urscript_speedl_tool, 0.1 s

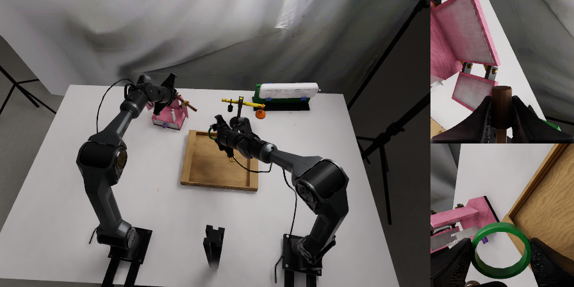R 4 785 510, -45 63 63, 29 78 -56, 53. L -162 721 646, 29 71 64, 47 -69 56, 17. Camera 930, 0 86 51, 100 0 0

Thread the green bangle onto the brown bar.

speedl(in_tool([-0.025, -0.096, 0.015, 0.68, -0.25, -0.12]), a=5) # right
rq_move(225) # right
speedl(in_tool([0.000, 0.000, 0.000, 0.00, 0.00, 0.00]), a=5) # left
rq_move(255) # left
